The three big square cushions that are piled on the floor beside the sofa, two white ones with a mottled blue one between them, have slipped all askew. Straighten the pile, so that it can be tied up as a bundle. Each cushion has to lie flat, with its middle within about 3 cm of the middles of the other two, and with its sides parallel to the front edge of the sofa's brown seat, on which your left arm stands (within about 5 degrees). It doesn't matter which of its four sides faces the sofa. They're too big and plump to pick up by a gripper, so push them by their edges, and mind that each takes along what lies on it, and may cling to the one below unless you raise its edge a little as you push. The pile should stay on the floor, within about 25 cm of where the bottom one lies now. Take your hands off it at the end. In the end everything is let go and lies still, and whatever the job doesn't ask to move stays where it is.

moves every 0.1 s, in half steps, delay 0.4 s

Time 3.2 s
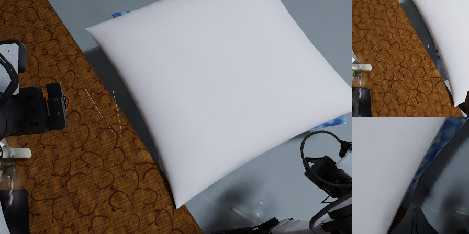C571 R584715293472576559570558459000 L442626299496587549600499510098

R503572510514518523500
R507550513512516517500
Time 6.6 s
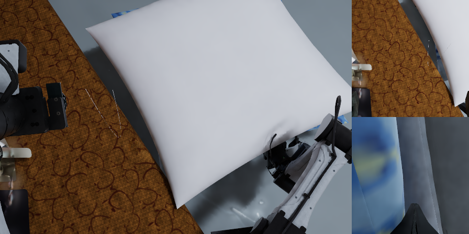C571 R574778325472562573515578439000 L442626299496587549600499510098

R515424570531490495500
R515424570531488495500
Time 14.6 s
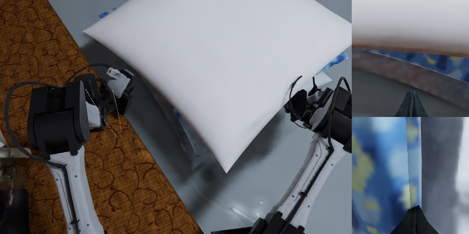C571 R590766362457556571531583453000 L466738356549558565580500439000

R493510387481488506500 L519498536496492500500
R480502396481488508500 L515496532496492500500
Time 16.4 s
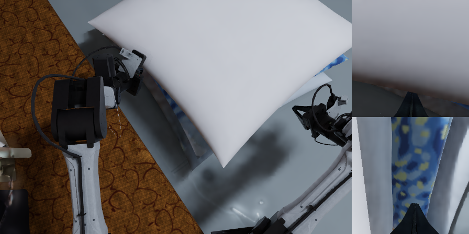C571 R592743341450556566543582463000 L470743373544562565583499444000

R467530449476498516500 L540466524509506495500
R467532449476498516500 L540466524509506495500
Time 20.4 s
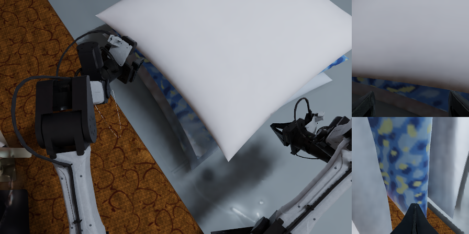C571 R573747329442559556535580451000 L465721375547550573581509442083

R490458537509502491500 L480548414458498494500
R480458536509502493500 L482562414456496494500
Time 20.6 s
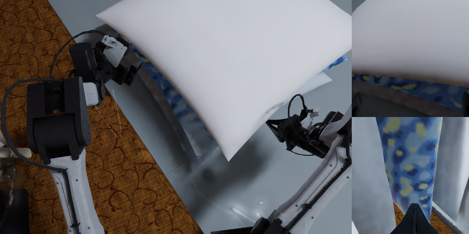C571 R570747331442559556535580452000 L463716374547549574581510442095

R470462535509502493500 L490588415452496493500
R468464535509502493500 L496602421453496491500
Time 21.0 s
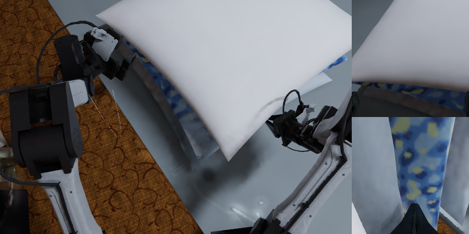C571 R567745335443559557535580452000 L459702371547546576580514442097

R468456539515498495500 L497614431454496494500
R472454539517498496500 L497614431456494494500
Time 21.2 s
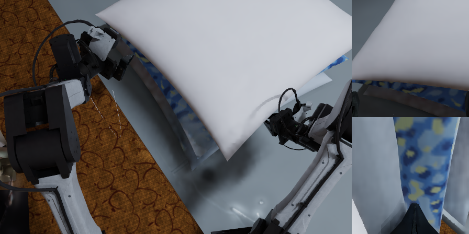C571 R565745335444561556535579449000 L459700371547547575580514442097

R478452542518498496500 L498604438458494494500
R478452542519498494500 L499586452466496495500
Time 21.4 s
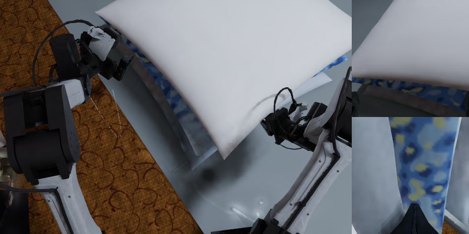C571 R561746335444562555536578448000 L459700370547547575580513442097

R482452540521498494500 L499566468474496495500
R484452541521498494500 L498550478482498498500
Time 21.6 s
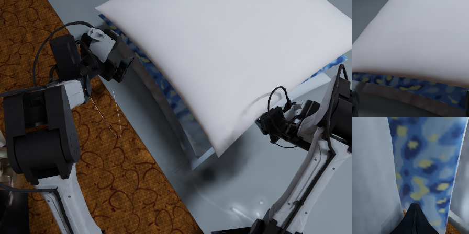C571 R559746336444563554536577447000 L459703368547550573580510441097

R486450539521498494500 L499534486488498499500
R482450540521496494500 L499516494494498499500
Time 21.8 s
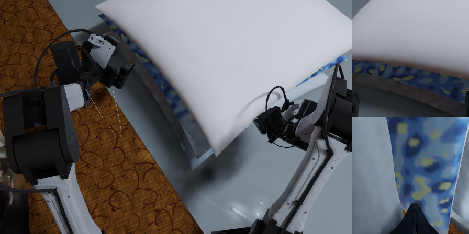C571 R557746336444563554535577447000 L459708364547554570581505441097

R480450540521496494500 L498504500
R480450542523496494500
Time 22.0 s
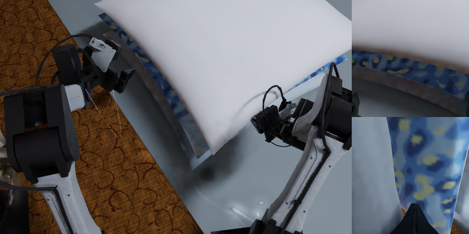C571 R556746337445563554535577446000 L459712362548557567581501441097

R484450541523496494500
R488450539523494494500
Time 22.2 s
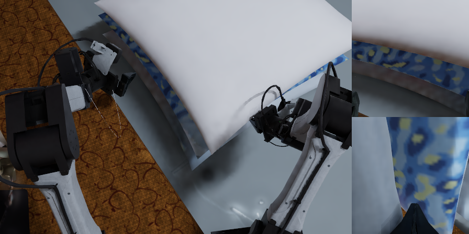C571 R555746337445564554535576446000 L459714361548559565581499442097

R492450537523494494500
R492450537523494494500
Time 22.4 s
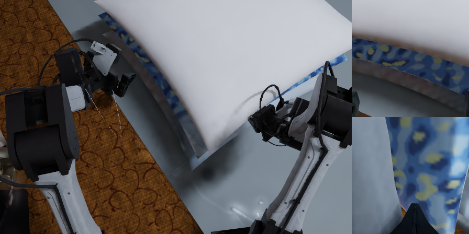C571 R554747337445564554535576445000 L459714361547559565581499442097

R493450535523494494500
R492450537523494494500
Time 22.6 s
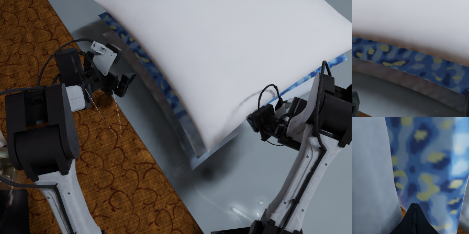C571 R553747338446564554535576445000 L459714361547559565581499442097

R497450536523494494500
R504454537525496494500
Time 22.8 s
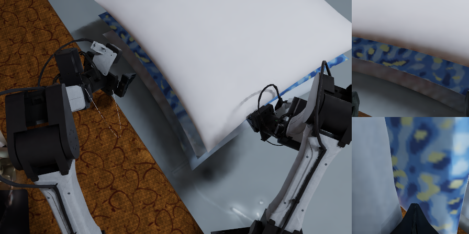C571 R553747338446564554535576445000 L459714361547559565581499442097

R513462535523498494500
R513472529518498496500
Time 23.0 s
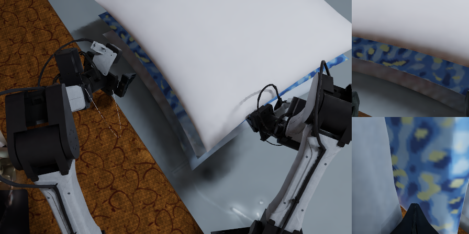C571 R552746338445564554535576445000 L459714361547559565581499442097

R508482519514498497500
R505488513508498499500
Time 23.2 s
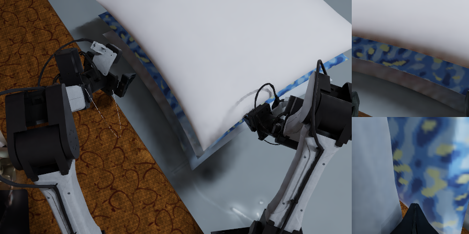C571 R551745338445564554536576446000 L459714361547559565581499442097

R505494509506498501500
R504496504
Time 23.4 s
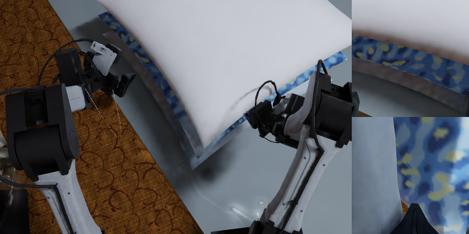C571 R552742341446562557537578450000 L459714361547559565581499442097

R504498504
R504500504
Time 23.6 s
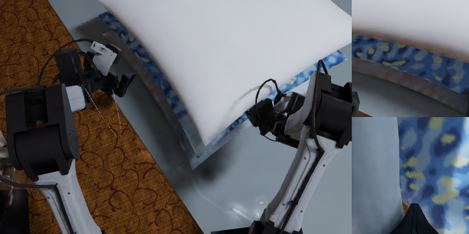C571 R552741342446561558538579452000 L459714361547559565581499442097

R504500502
R504500504
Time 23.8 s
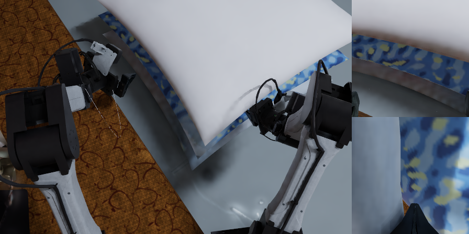C571 R552741342445560558537580453000 L459714361547559565581499442097

R511504487
R523508470
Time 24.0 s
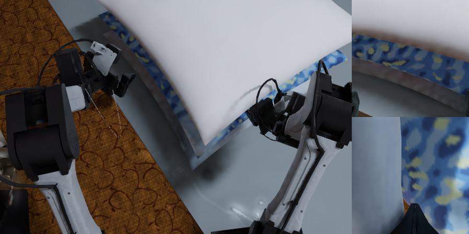C571 R552740342445560558537580453000 L459714361547559565581499442097

R536508443
R544510420
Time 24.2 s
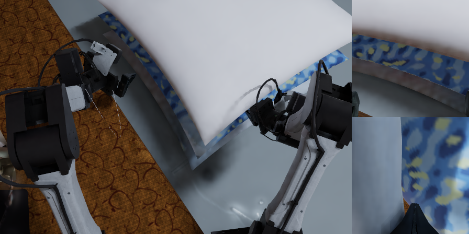C571 R552740342445559559537580454000 L459714361547559565581499442097

R526512420490500503500
R513498411485498505540
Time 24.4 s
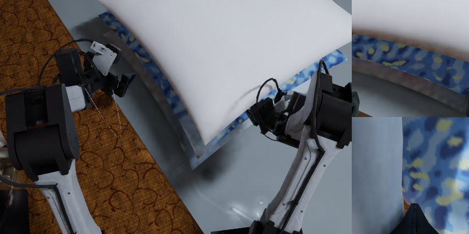C571 R553740342445558559539581456000 L459714361547559565581499442097

R507498390477498510540
R499496369466500515540
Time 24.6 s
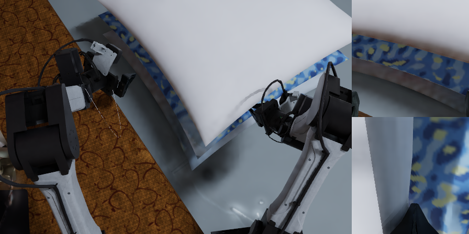C571 R559739340447557562540582459000 L459714361547559565581499442097

R497492363460502518540
R480498373458500522540
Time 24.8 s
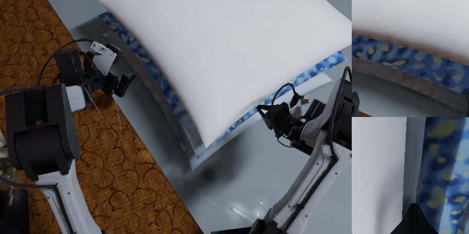C571 R563735340449554566542583464008 L459714361547559565581499442097

R463508384457498526530
R448534396455498530515
